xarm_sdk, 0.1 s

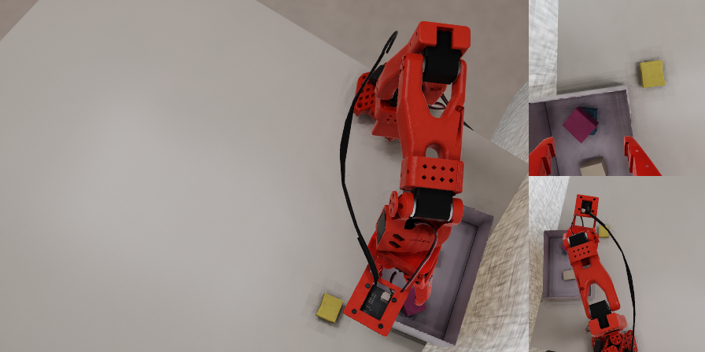R 193 142 87, 27 13 -95, 13 -99 -9, 43. Camera 358 96 766, -23 -20 -95, -66 75 0
arm.set_servo_cartesian([193.3, 142.3, 86.7, -174.3, -16.7, 5.9])
arm.set_gripper_position(320)

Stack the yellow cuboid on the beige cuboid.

arm.set_servo_cartesian([209.0, 130.1, 91.7, -173.3, -11.6, -11.8])
arm.set_gripper_position(344)
